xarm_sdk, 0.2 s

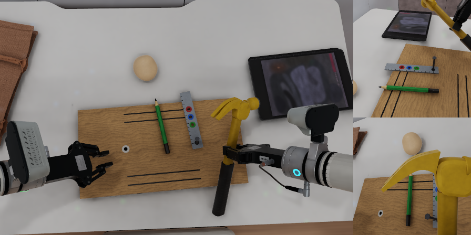R 271 -135 128, 29 59 -76, 25 -81 -53, 23. L 258 131 119, 24 -73 -64, -95 -31 0, 20. Camera 150 13 853, 26 -4 -97, -3 -100 4
right.set_servo_cartesian([271.3, -135.4, 128.0, -144.9, -22.2, 2.2])
right.set_gripper_position(316)
left.set_servo_cartesian([258.2, 131.3, 119.4, 180.0, -50.1, -72.0])
left.set_gripper_position(271)

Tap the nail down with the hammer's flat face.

right.set_servo_cartesian([286.4, -183.6, 121.7, -164.1, -22.5, 23.7])
right.set_gripper_position(137)
left.set_servo_cartesian([258.2, 131.3, 119.4, 179.9, -50.0, -71.9])
left.set_gripper_position(279)
